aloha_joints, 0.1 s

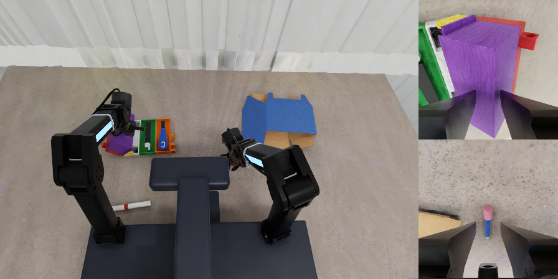R joints 21 99 46 -22 3 13, 296 -145 43, 25 3 -97, -14 99 -1, 34. L joints -2 110 73 -34 -19 4, 416 303 112, 31 32 -89, -3 94 33, 29. Camera -97 -32 945, 49 -2 -87, -2 -100 1
[-0.040, 1.915, 1.277, -0.600, -0.328, 0.077, 0.35, 0.359, 1.735, 0.798, -0.392, 0.049, 0.220, 0.40]

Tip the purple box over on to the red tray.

[-0.173, 1.980, 1.286, -0.595, -0.531, -0.026, 0.34, 0.359, 1.735, 0.798, -0.392, 0.049, 0.220, 0.41]
